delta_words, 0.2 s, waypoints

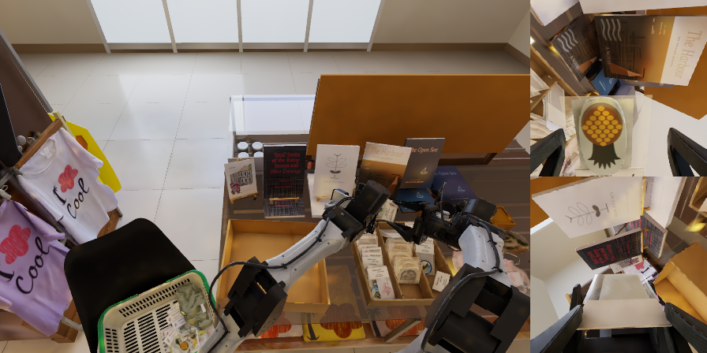R 378 654 456, -67 32 67, -15 83 -54, 60. L 319 658 489, 54 52 67, 14 -84 53, 81. Camera 876, 1 74 67, 100 -2 0

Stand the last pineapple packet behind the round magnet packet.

R right 25 up 1 away 2 tipaway 1 ccw 3 tipright 6 close 6 L left 14 up 8 near 16 tipaway 0 open 1
